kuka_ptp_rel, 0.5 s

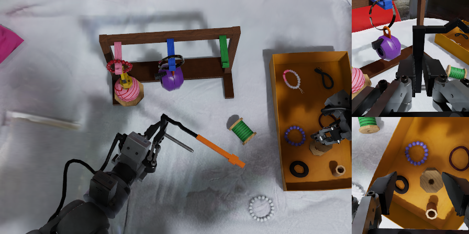R joints 35 35 -104 87 91 -34 -11, 497 -287 139, 18 26 -95, 56 -82 -12, 58. L joints 64 -41 12 -117 -37 4 -19, 463 89 222, 83 -46 -31, -48 -88 2, 12. Camera 146 40 1229, 32 2 -95, 7 -100 0

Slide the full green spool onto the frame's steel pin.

R: PTP_REL {A1 -7.21, A2 7.46, A3 2.91, A4 2.80, A5 -0.63, A6 10.90, A7 7.11}
R: GRIP(58.8)
L: PTP_REL {A1 3.41, A2 5.52, A3 2.04, A4 8.86, A5 3.81, A6 -20.58, A7 15.33}
L: GRIP(0.0)
